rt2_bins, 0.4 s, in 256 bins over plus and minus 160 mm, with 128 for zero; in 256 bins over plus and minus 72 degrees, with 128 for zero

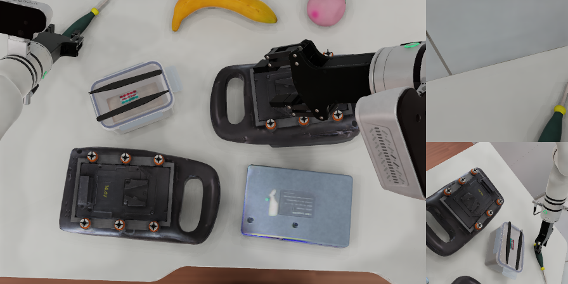R 359 -24 269, 23 71 -66, 62 41 66, 43. L 551 336 33, 69 1 -72, -17 -97 -18, 41. Camera 139 9 800, 27 7 -96, 2 -100 -7

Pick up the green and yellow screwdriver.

0 128 128 128 128 128 128 89 128 128 122 128 128 128 90
